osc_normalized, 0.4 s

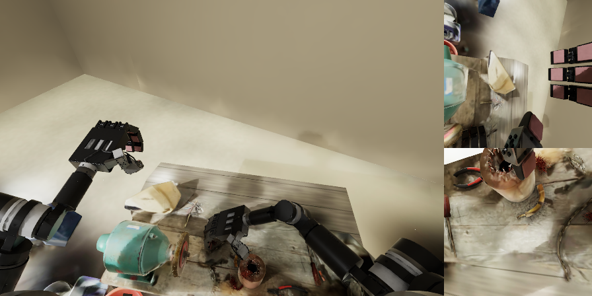R 427 -68 89, -71 31 -64, 70 14 -70, 117, tips -38 84 167, 69 208 225, 70 232 197, 66 255 168. L 603 298 440, 43 -84 -33, -82 -51 25, 65, tips -26 -97 159, -18 -165 176, -26 -185 150, -24 -204 122. Base. Camera 109 1 984, 71 0 -71, 0 -100 0

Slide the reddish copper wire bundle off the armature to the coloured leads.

[0.072, -0.002, -0.017, 0.022, -0.003, 0.005, -1.00, 0.000, 0.000, 0.000, 0.000, 0.000, 0.000, 0.000, 0.000, 0.000, 0.000, 0.000, 0.000, 0.000, 0.000, 0.000, 0.000, 0.000, 0.000, -0.05, 0.000, 0.000, 0.000, 0.000, 0.000, 0.000, 0.000, 0.000, 0.000, 0.000, 0.000, 0.000, 0.000, 0.000, 0.000]
